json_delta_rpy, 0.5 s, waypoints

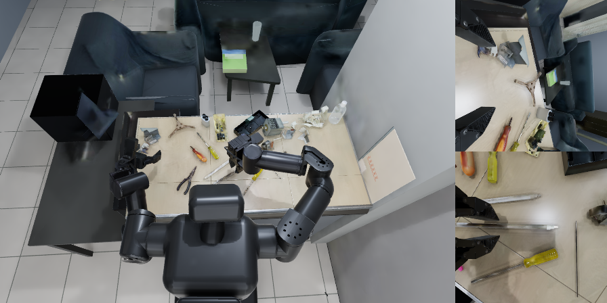R 409 -86 67, -2 3 -100, -80 -60 0, 29. L 484 333 114, 78 -23 -59, -28 -96 0, 103. Camera -140 -28 1260, 47 -1 -88, 2 -100 2

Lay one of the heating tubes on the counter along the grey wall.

{"right": {"position": {"x": 0.8, "y": 10.0, "z": -0.7}, "rotation": {"roll": 0.5, "pitch": 0.8, "yaw": -1.2}}}
